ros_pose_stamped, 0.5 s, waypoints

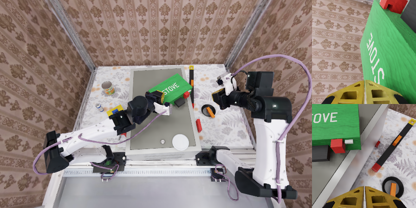R 227 -244 341, 62 41 -67, 54 -84 -1, 0. L 259 -10 304, 78 -60 -19, -30 -9 -95, 0. Camera -108 3 845, 50 3 -87, 0 -100 -3
right_pose: {position: {x: 0.2266, y: -0.2436, z: 0.3410}, orientation: {x: -0.878, y: -0.257, z: -0.387, w: 0.118}}
right_gripper: {position: 0.0000}
left_pose: {position: {x: 0.2594, y: -0.0099, z: 0.3044}, orientation: {x: -0.424, y: 0.644, z: -0.603, w: 0.205}}
left_gripper: {position: 0.0000}

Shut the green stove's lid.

right_pose: {position: {x: 0.2266, y: -0.2436, z: 0.3410}, orientation: {x: -0.877, y: -0.257, z: -0.387, w: 0.118}}
left_pose: {position: {x: 0.2638, y: -0.0117, z: 0.2955}, orientation: {x: -0.425, y: 0.647, z: -0.596, w: 0.213}}
